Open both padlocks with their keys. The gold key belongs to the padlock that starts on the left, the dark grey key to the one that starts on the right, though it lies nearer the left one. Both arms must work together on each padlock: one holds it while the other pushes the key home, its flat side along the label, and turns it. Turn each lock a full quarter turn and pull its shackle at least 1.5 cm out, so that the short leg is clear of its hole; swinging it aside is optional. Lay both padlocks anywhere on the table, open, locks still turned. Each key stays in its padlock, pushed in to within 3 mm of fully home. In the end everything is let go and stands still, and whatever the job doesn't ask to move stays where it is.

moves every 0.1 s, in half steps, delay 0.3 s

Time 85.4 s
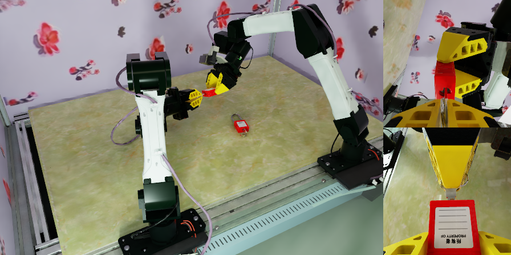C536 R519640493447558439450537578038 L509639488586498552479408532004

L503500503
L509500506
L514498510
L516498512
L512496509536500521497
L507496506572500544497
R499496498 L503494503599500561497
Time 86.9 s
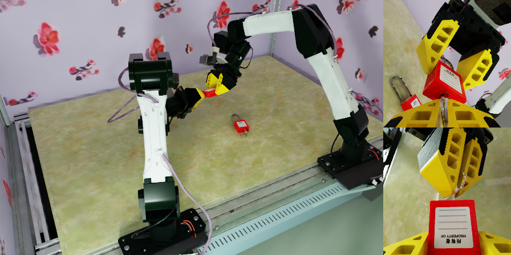C536 R519641494447560440449535579038 L511640490585499553534424444004

R499496496 L502492499561502537497
R499496496 L502492499534504521497
R499494496 L503492497523504514497
R501494496 L505490497520504511497
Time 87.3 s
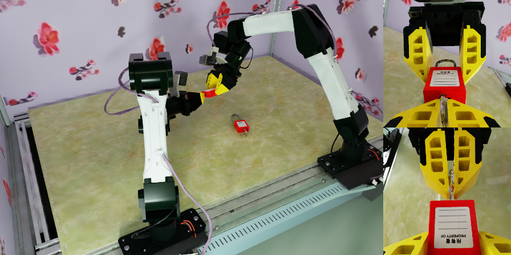C536 R519641494447560440451536579038 L511641490585499553550469420004

R501492496 L505488497519504509497
R501492496 L505488497517504508497
R501492496 L505488497515504506497
R501492496 L503488497513504505497
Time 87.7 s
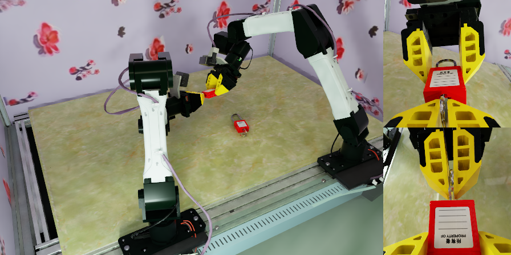C536 R519642494447560440450535579038 L511641490584500554552473419004

R501492496 L503488497512504503497
R501492496 L505488497510504502497
R501492496 L505488497508504502497
R501492496 L505488497508504502497
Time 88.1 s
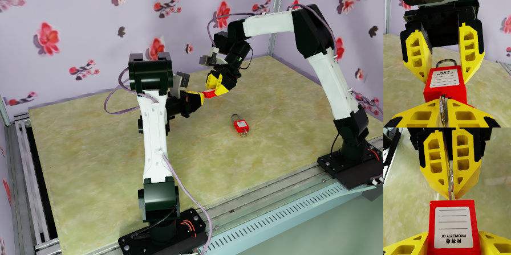C536 R519642494447560440450535579038 L511641490584500554552477418004

R501492496 L503490497506504501523
R501494496 L503490497506504501523
L503494497499502498516
R503508505512494501490 L499510498483498492500
